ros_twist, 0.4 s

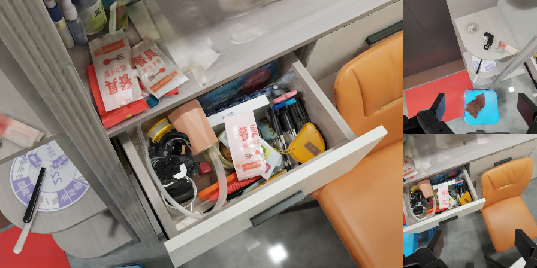R 416 -343 603, 45 1 -89, 0 -100 -1, 87. L 373 370 644, 50 3 -86, 3 -100 -2, 88. Camera 304 -33 891, 40 -6 -92, -15 -99 0

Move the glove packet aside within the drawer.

right_twist: {linear: {x: 0.254, y: 0.195, z: -0.313}, angular: {x: -0.01, y: 0.22, z: 0.10}}
right_gripper: {position: 0.087}
left_twist: {linear: {x: 0.000, y: 0.000, z: 0.000}, angular: {x: 0.00, y: 0.00, z: 0.00}}
left_gripper: {position: 0.088}
